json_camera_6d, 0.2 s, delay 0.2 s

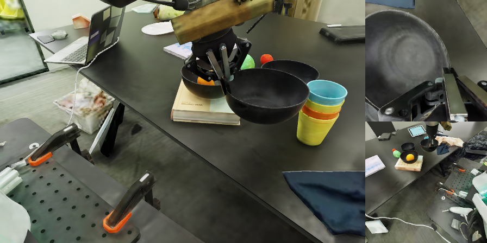R 87 -69 513, 32 75 58, -94 32 11, 4. Camera 410, -3 -80 -60
{"arm": {"position": [0.087, -0.069, 0.513], "rotation": [0.103, 0.579, -0.809, -0.943, 0.317, 0.107], "gripper": 0.004}}

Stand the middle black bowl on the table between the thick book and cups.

{"arm": {"position": [0.101, -0.025, 0.541], "rotation": [0.087, 0.600, -0.795, -0.944, 0.305, 0.127], "gripper": 0.000}}
